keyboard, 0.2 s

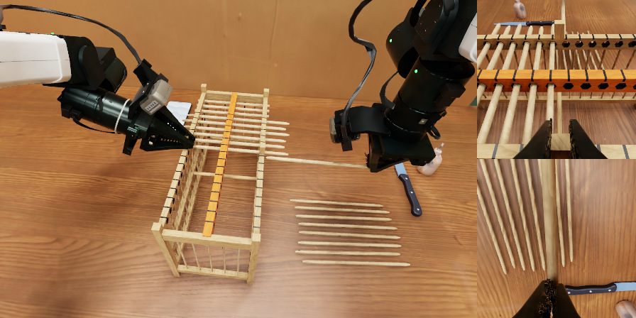R 239 345 291, 2 100 6, 12 -6 99, 5. L -87 336 335, 91 41 -10, -11 0 -99, 12. Camera 523, 1 75 66, 100 -2 0

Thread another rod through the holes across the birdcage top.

R> a8 w1 q1 x5 L> x12
